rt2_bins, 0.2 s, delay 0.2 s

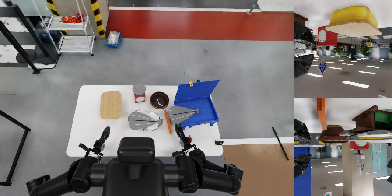R 393 -282 112, 92 39 0, 1 0 100, 25. L 355 218 145, 93 -37 0, 0 0 100, 20. Camera -88 -32 1374, 49 -2 -87, 0 -100 2

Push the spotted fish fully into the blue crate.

0 129 128 127 128 128 128 184 128 128 128 128 128 128 199
